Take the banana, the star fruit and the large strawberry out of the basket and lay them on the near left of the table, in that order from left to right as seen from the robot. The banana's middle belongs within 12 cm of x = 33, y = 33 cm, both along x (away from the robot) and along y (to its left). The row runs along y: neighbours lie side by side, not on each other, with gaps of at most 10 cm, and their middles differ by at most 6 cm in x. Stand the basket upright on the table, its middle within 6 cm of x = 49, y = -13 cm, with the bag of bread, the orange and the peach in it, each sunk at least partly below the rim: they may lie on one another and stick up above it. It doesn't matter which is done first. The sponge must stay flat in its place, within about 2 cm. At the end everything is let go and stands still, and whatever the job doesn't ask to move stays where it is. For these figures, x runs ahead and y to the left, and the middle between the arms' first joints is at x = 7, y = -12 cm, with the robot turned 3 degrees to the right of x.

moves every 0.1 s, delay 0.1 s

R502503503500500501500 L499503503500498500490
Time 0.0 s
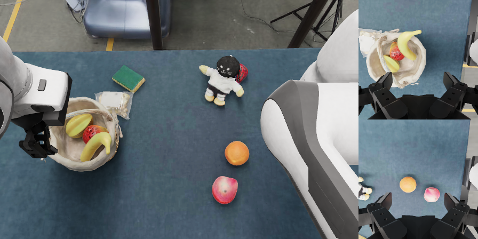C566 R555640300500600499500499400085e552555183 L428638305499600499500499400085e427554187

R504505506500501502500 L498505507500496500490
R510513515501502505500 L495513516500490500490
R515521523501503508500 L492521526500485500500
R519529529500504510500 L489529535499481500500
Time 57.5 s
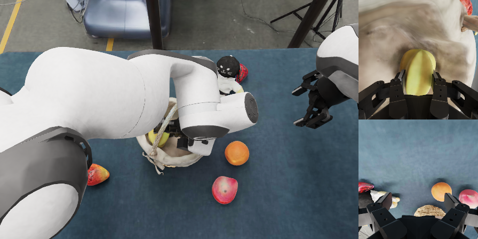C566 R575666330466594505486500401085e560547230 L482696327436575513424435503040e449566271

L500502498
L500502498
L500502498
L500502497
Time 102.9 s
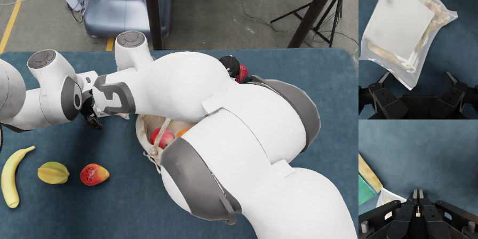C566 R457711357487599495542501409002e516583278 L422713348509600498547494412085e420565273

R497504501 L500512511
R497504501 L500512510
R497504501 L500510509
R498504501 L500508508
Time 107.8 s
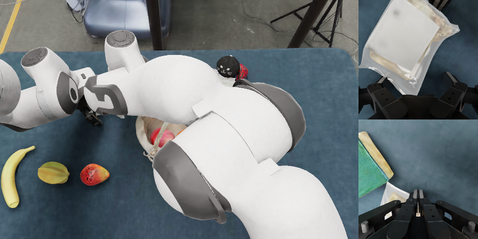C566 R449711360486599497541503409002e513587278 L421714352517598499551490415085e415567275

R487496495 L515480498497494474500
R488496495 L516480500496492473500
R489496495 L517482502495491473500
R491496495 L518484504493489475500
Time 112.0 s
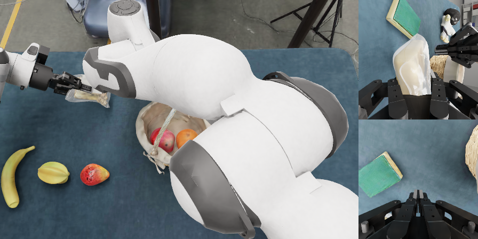C566 R456691362487599496539501408002e520576274 L423687360582557496556418487034e395573273

R505499494500497500499 L503496491
R505499494500497500499 L503496491
R505499494500497500499 L503496491
R505499494500497500499 L502496491
R505499494500497500499 L502496492
R504499494500497500499 L500495493
R504498495 L500495495
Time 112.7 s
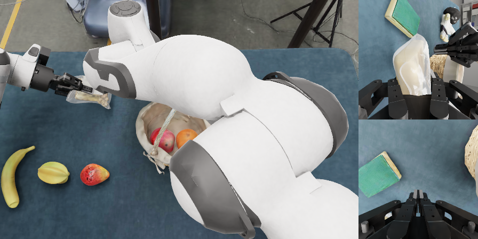C566 R457692362487599495540501409002e520576273 L423687359582557495556418488034e395573273

R503497497 L499495495
R502497498 L499495495
R502497499 L499496495
R502498499 L500496495
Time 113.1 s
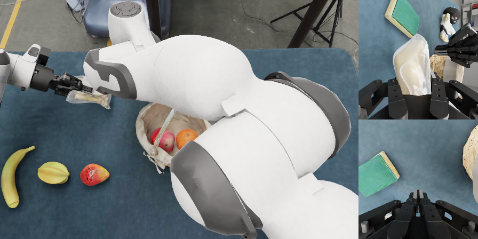C566 R457692361487599495542501409002e520576273 L423687359582557495556418488034e395573273

R501498499 L500496496
R501498499 L500497496
L500497497
L500498497
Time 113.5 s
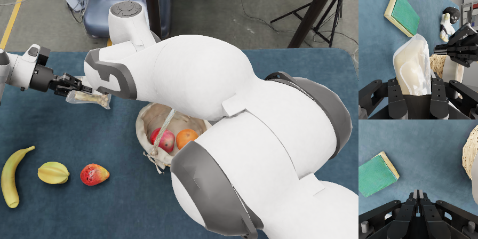C566 R458692361487599495542501409002e520575273 L423687358582557495556418488034e395573273

L500498497
L499498497
L499498497
L499498498
L500498498
L500498498
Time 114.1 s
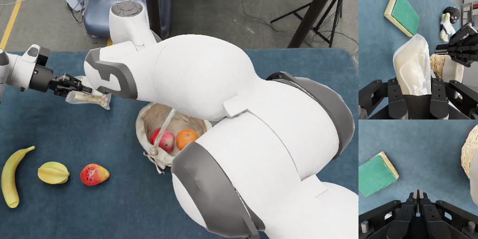C566 R458691360487599495542501409002e520575273 L423686358582557495556418488034e395572273

L500498498
L499498498
L499499498
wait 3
R504497502501501501499
R507493503501502501499
R520482506500505502499
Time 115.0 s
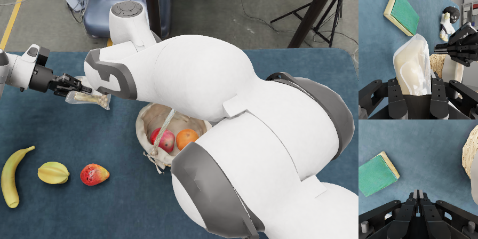C566 R458691361487599496541502409002e520575272 L423686358582557495556418488034e395572272

R530472508500507502499
R548460509500510503499
R563452507499512504499
R576451499498513505499 L504498498500501501490
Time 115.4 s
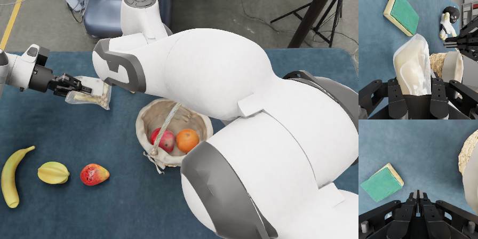C566 R466684365484599499534504406002e524570270 L423686358582557495556418488034e395572272

R583453492497514505499 L509495496499502503490
R587461482497513505499 L518484493498503507490
R586467475497513505499 L525474489497505512490
R585474469496512505499 L532463487496507517490
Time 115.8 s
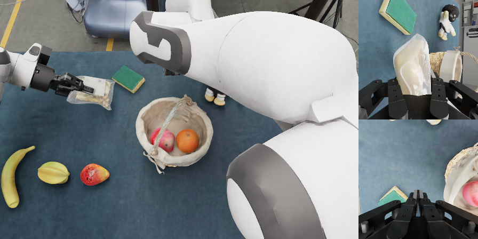C566 R491671366479598502519506402002e536560262 L426684356581558493557419488034e398570271

R584479465496511505499 L537455485496508520490
R583484462496510505499 L542455482496507520490
R582487461497510504499 L545458480497507518490
R581490458497509504540 L548466476497506516490
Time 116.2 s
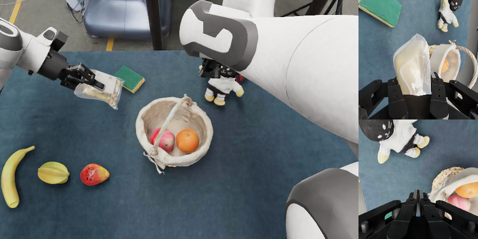C566 R517665359474597503506505400002e546553251 L438671353570570484569428488034e409560264

R580492457497509504540 L549473475497506515490
R578495455497508505540 L551479475497506513490
R578497455497508505540 L552482476497506513490
R576499455497507505540 L554486477497506513490
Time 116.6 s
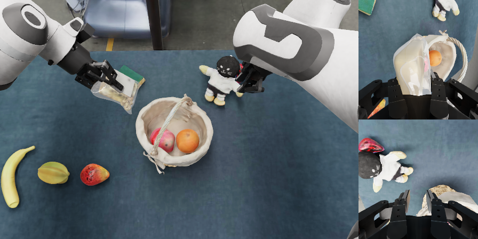C566 R543664348471596505496504400035e553549240 L454661345558578477577438486034e420553255

R575501455497507504540 L554488477497506513490
R564501460498505504531 L552494479497506513490
R556502464498504503518 L548500480497507514490
R538500473498502502506 L533505487498506511490
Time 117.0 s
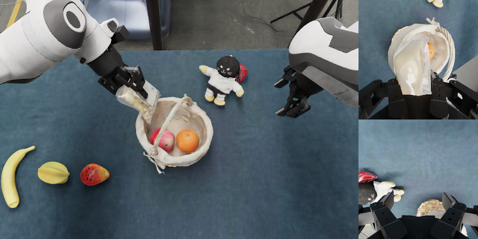C566 R566666336468594506487502401082e558547232 L470658336546583469584448484034e427551250

R526499481 L521509494499505509490
R512497489 L509507501500503505490
R505496494 L502505506
R501496496 L501504508
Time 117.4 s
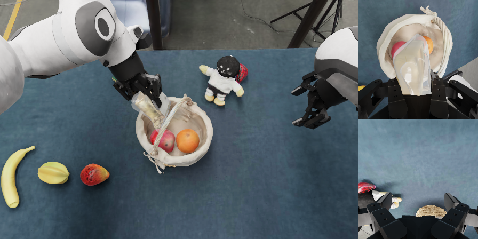C566 R575667330466594507485502401085e560547230 L477659332536586465587455481033e430551249

R501496497 L501503508
R501496497 L502503508
R501496497 L502503508
R501496497 L502503509
R501496497 L502503509
R502496497 L502503508
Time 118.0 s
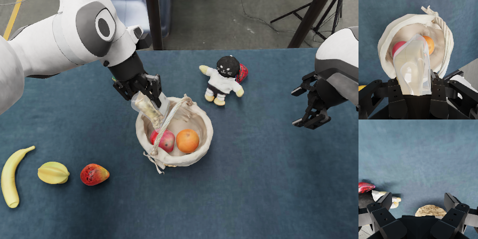C566 R574667330465594506485501401085e560547229 L477659332536587465588456480033e430551249

R503496499 L502503507
R503497500 L502503507
R503498501 L502503507
R503499501 L502503507
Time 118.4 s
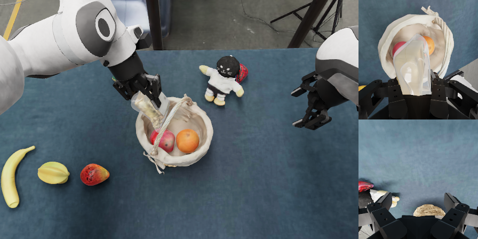C566 R574666329465594506486501401085e560547229 L477659332536587465588456480033e430551249

R504499501 L502503507
R504499501 L503502507
R503499501 L503502506
R503499501 L503501505
R502499501 L503499505
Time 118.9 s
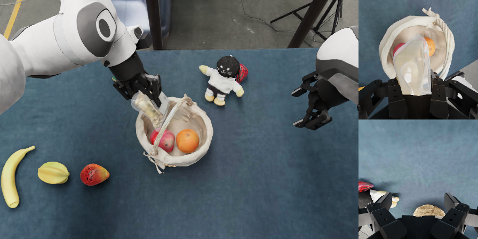C566 R574666329466594505487501401085e560547229 L477660333536587466588456480033e430551250

R502499501 L502498504
R502499502 L502498504
R502499502 L502498504
R502499502 L502498503
R502499501 L502498503
R502499501 L502498503
R502499501 L502498503
R502499501 L502498503
R502500501 L502498503
R502500501 L501499502
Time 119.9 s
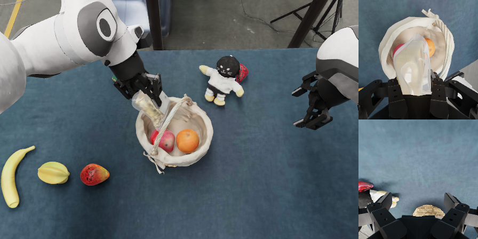C566 R575665329466594505487501401085e560547229 L477660333536587466587456480033e430551250

hold
hold
hold
hold
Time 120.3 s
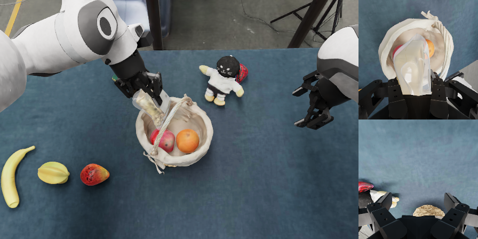C566 R575665329466594505487501401085e560547229 L478660334536587466587456480033e429551251

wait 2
L500501498498500498490
L501503498496499496490
L503510497492499492490
L506516496489498488490
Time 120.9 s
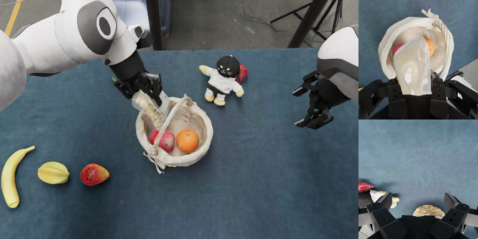C566 R575665329466594505487501401085e560547229 L477661333536586464587455481033e429552252

L510522495489497488490
L512526495491497489490
L513525494494497491490
L513521495497497493490
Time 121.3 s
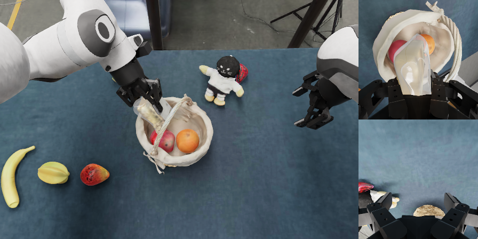C566 R575665329466594505486500401085e560547229 L478668331542579456585449488033e426555259

L512515497500497495490
L511511497501497496490
L511509496502497496490
L510508495502497497490
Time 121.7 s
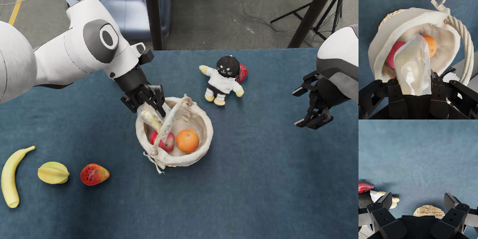C566 R575666329466594505486500401085e560547229 L480673330544577454584446491033e425557263

L509509494501497497490
L508509494501497497490
L508509494501497497490
L508508496501497497490
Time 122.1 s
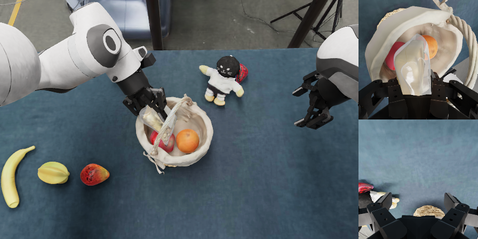C566 R575666329466594505486500401085e560547229 L481676329544577454584446491033e425557264

L507505497501497497490
L507503498501497497490
L506501498502497497517
L506500499502497497517
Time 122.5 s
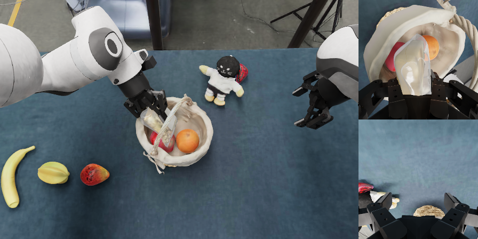C566 R575666329466594505486500401085e560547229 L481677328544577453584446492033e425558265

L506500498502497497517
L506500498502497497512
L506500498502498497500
L505500498502498497500
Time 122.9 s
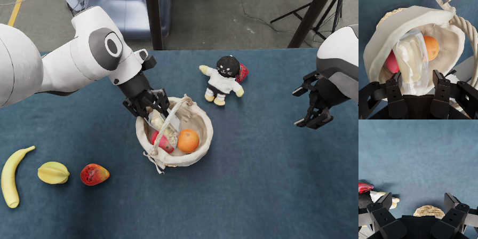C566 R575666329466594505486500401085e560547229 L481677328545577454584446492050e425558265

L505500498502498497500
L505500498502498497500
L505500498502498497500
L505500498502498497500
L504500497502498498500
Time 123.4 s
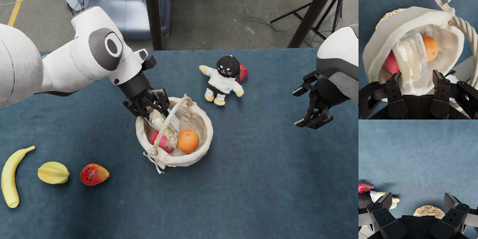C566 R575666329466594505486500401085e560547229 L482678329546576454584446493050e425558265

L502499497
L501498497
L500497498
L499496498
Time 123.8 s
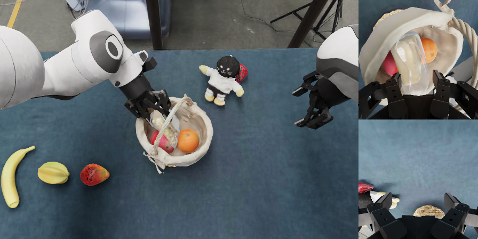C566 R575666329466594505486500401085e560547229 L483678328547576455583445494050e425558265

L499496498
L499496498
L499496498
L499496498
L499496498
L498497498
L498497498
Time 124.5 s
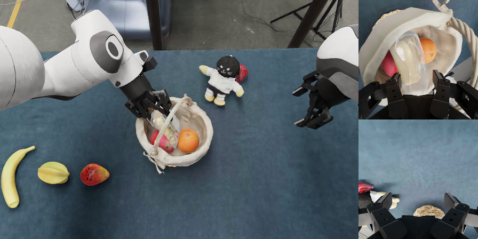C566 R575666329466594505486500401085e560547229 L483678328548576456583444493050e425558264

L498498499
L498499499
hold
hold
